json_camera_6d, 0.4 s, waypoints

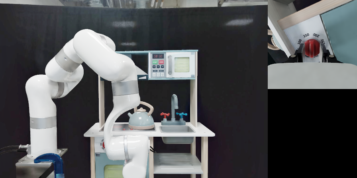R 12 256 996, 4 -4 100, -37 93 5, 29. Camera 248, -1 -100 -4
{"arm": {"position": [0.012, 0.256, 0.996], "rotation": [0.929, 0.370, -0.026, -0.368, 0.928, 0.049], "gripper": 0.029}}

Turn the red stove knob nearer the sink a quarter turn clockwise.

{"arm": {"position": [0.012, 0.256, 1.000], "rotation": [0.928, 0.373, -0.015, -0.372, 0.927, 0.046], "gripper": 0.004}}
